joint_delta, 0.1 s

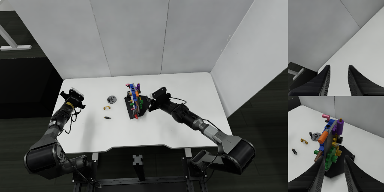R joints 39 73 -46 -1 9 0, 305 -75 265, 69 55 -47, 61 -79 -2, 28. L joints 16 73 -35 57 -19 -4, 376 351 227, 91 -1 -42, -30 -70 -64, 26. Camera -154 -43 970, 56 1 -83, -2 -100 -2

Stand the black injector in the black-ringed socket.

R488427657581329359499 L439588420367691725503
